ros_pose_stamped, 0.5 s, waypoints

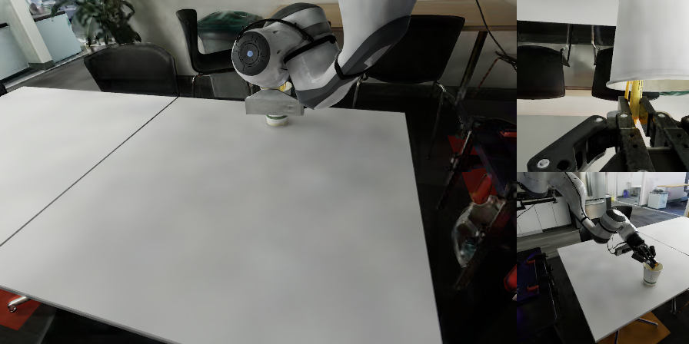R 626 -295 131, 3 -89 -45, 100 4 -1, 15. Camera 460 494 427, 25 -75 -61, -96 -26 -7
pose: {position: {x: 0.6256, y: -0.2946, z: 0.1308}, orientation: {x: 0.588, y: 0.615, z: -0.370, w: 0.375}}
gripper: {position: 0.0153}

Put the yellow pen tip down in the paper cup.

pose: {position: {x: 0.6311, y: -0.3022, z: 0.1204}, orientation: {x: 0.588, y: 0.612, z: -0.369, w: 0.380}}
gripper: {position: 0.0293}
